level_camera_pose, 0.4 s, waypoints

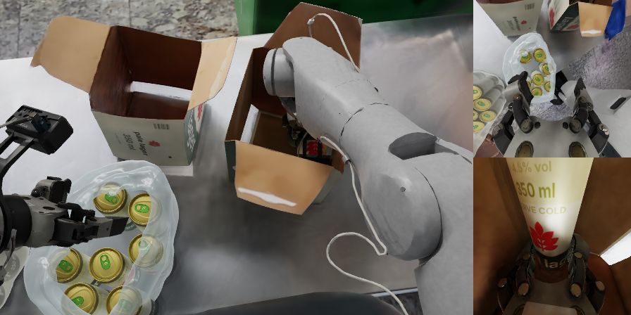R 155 871 373, 24 97 -3, -96 24 12, 61. L -182 579 143, 45 84 30, 87 -33 -37, 85. Camera 912, 0 94 35, 100 0 0
R539718343524597497404524512061 L455645286545584530587467463085

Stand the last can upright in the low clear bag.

R532678345505600499403505525032 L455645286545584530587467463086
